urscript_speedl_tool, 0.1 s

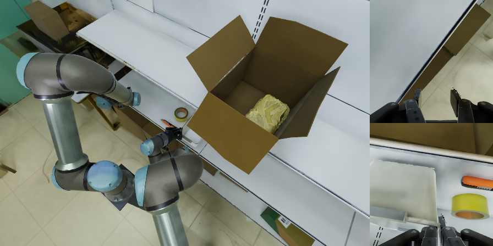R -29 1065 554, 54 54 64, -82 16 55, 5. L -406 1049 740, 4 99 13, 1 13 -99, 47. Camera 1172, 0 87 49, 100 0 0

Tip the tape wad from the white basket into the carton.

speedl(in_tool([0.004, 0.001, 0.012, 0.00, 0.00, 0.00]), a=5) # right
rq_move(255) # right
speedl(in_tool([0.000, 0.000, 0.000, 0.00, 0.00, 0.00]), a=5) # left
rq_move(121) # left
